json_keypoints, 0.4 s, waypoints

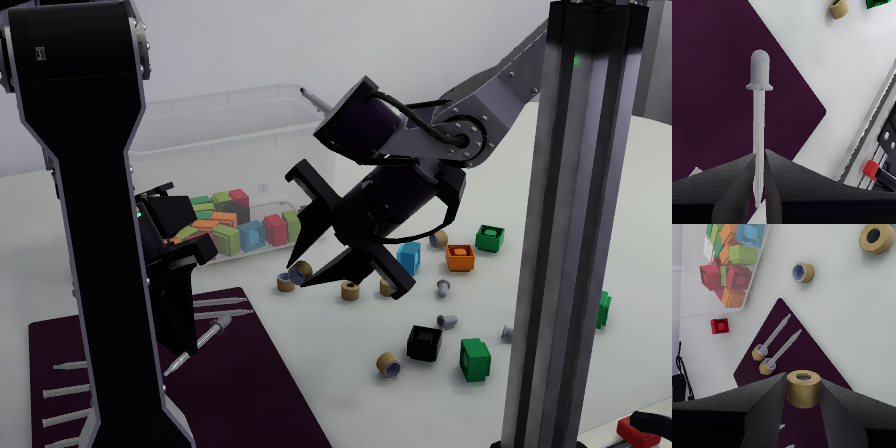R 303 44 90, 54 39 -75, -61 -44 -66, 20. L 244 195 83, -40 -28 -87, -70 -52 48, 5. Camera -355 355 518, 79 -42 -46, -47 -88 0
{"right": {"points": [238.7, -3.2, 180.2, 315.4, 52.4, 103.8, 290.8, 34.8, 77.0]}, "left": {"points": [291.2, 228.4, 187.7, 234.8, 188.5, 88.8, 252.3, 201.5, 76.7]}}

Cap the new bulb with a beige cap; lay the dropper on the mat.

{"right": {"points": [221.6, 55.4, 159.6, 298.0, 112.8, 86.3, 287.1, 104.9, 71.5]}, "left": {"points": [292.6, 228.8, 188.2, 238.7, 189.9, 87.8, 252.8, 200.4, 78.2]}}
